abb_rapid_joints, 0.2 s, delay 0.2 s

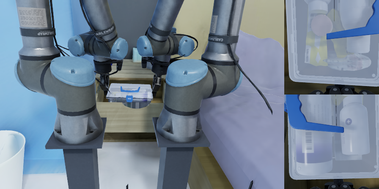R joints -65 -92 -149 -25 96 -61, 334 -123 -16, 2 15 -99, 100 -8 1, 0. L joints 58 -88 152 -160 -89 61, 344 110 -15, 10 -7 -99, -99 6 -10, 0. Camera -564 15 376, 91 -8 -40, -7 -100 4
T_ROB_R: MoveAbsJ [-64.8,-92.0,-149.3,-25.4,96.4,-60.7], vmax, fine, tool0;
T_ROB_R: g_MoveTo 0.1;
T_ROB_L: MoveAbsJ [57.8,-88.4,151.5,-160.1,-88.8,61.4], vmax, fine, tool0;
T_ROB_L: g_MoveTo 0.5;

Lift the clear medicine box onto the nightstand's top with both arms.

T_ROB_R: MoveAbsJ [-65.0,-88.1,-147.9,-30.2,96.7,-61.0], vmax, fine, tool0;
T_ROB_R: g_MoveTo 0.3;
T_ROB_L: MoveAbsJ [57.7,-92.5,150.2,-155.0,-89.1,61.4], vmax, fine, tool0;
T_ROB_L: g_MoveTo 0.0;
